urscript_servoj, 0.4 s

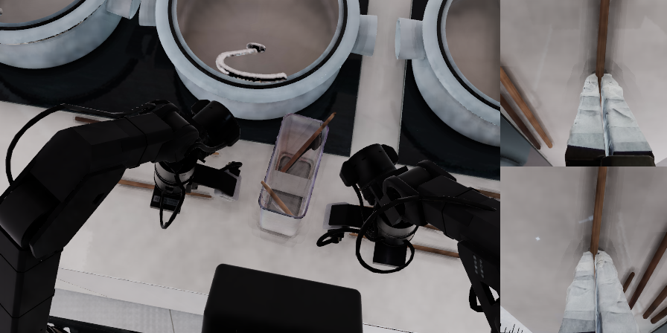R joints 37 116 -74 47 -12 -52, 264 -174 13, 0 -17 -99, 100 -1 1, 5. L joints -32 116 -74 46 12 57, 281 195 13, 0 18 -98, -100 -1 -1, 5. Camera 58 16 884, 31 6 -95, 19 -98 0
servoj([0.6402, 2.0184, -1.2846, 0.8270, -0.2149, -0.9032]) # right
rq_move(243) # right
servoj([-0.5566, 2.0296, -1.2882, 0.8090, 0.2036, 0.9973]) # left
rq_move(243) # left

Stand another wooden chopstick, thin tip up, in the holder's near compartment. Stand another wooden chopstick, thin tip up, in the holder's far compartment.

servoj([0.6182, 1.9702, -1.3057, 0.8700, -0.1657, -0.9297]) # right
rq_move(255) # right
servoj([-0.5329, 1.9867, -1.3170, 0.8516, 0.1554, 1.0165]) # left
rq_move(255) # left
